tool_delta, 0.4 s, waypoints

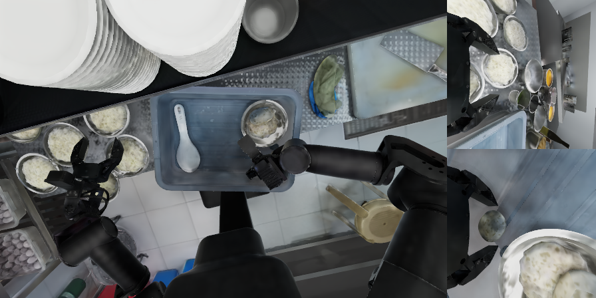R 167 778 -246, 16 97 -20, 79 0 62, 103. L -412 660 -110, 0 61 79, 100 -1 1, 103. Camera 805, 0 97 -23, 100 0 0

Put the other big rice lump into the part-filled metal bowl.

R501501513500500500486
